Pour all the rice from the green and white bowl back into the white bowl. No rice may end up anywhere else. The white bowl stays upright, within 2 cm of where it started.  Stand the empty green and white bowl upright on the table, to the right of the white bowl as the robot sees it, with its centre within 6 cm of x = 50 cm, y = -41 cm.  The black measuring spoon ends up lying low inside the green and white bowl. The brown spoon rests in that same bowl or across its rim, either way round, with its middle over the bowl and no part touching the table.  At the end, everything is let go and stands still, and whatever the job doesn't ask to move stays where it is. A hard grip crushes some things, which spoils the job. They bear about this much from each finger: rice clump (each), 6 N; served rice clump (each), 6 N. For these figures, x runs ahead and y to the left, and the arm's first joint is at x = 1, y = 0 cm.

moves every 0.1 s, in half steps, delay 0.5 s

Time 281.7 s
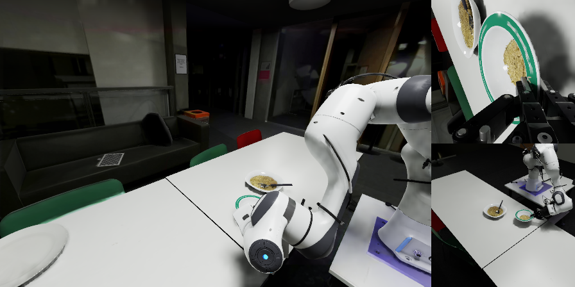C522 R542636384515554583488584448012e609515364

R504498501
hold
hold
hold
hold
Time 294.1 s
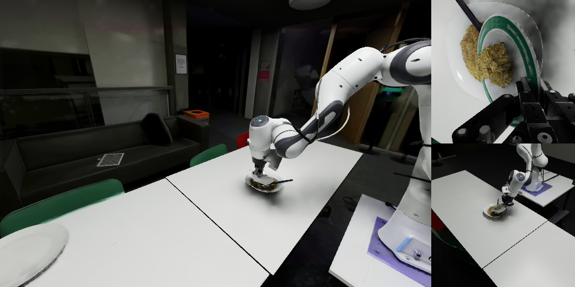C522 R561623443520592534448540424012e639491389

R499482516486500509490
R499472525481500514490
R499462533474500522490
R502458538471500525490
R507458540469498527490
R510462539469498527490
R514468536469498525490
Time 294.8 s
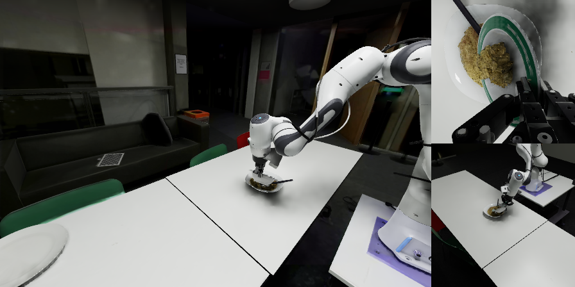C522 R562622443519594529448535422012e640491390

R514472536469500525490
R512478536470500523490
R512480536472500520490
R510482535473500518490
R507482533473500518490
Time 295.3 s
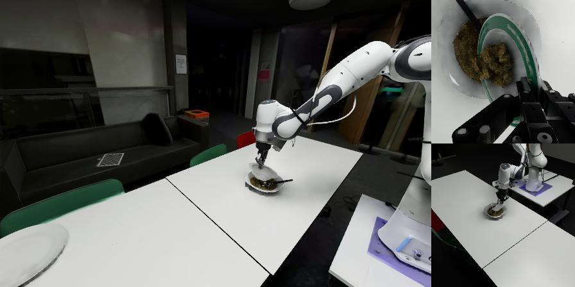C522 R563614450505600508444510418012e648488392

R505484534473500518490
R504488536473500518490
R502494538473500518490
R501498541473500518490
R499502541471500517490
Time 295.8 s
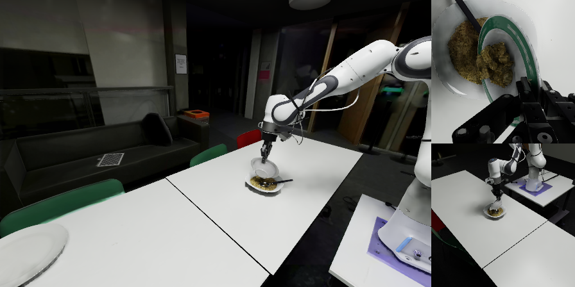C522 R568610456491599488444485418012e653487395

R499504543471502517490
R500506545471502517490
R502508547469502519490
R505510550467502519490
R505510552468502521490
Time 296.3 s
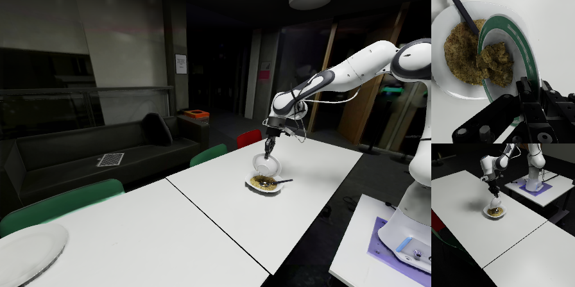C522 R572606460480594473447466422012e656488399

R505512552467502519490
R505514550469502519490
R501516543476502513490
R497518535482502510490
R491516524487502505490
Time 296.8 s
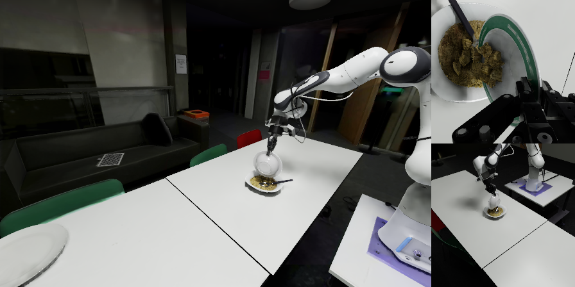C522 R575604465470585456452447430012e658493408

R490514519492502502490
R489514515
R491512514
R495514513
R497514515
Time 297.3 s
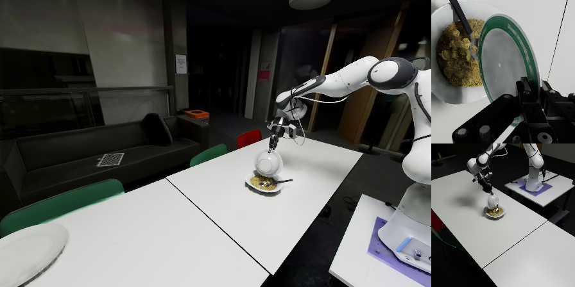C522 R578604470462574445458433438012e661499417

R497516515
R497516515
R497516513
R497516513
R497516513
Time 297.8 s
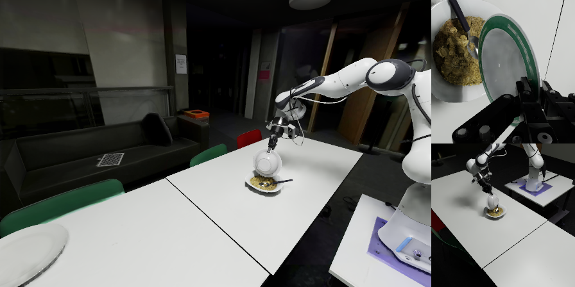C522 R577604471462573444460432439012e661500419

R497516513
R497516513
R499516513
R500512510
R502508508
R503502505
R503500505
R505498503
R505500503
R505500503
R505500503
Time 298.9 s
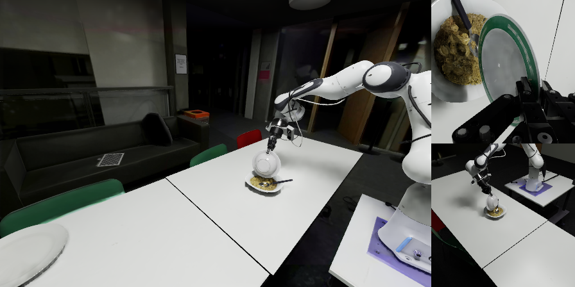C522 R576606472461572443460431440012e661502420

R505500503
R505502503
R504502501
R508496500505502493490
R514490497510502490490
R527478492524506480490
R540468487538508469490
R564462484556510457490
R584458482569512448490
R607472495576514445490
R624488508578516444490
R638516533578516444490
R645540554574516445490
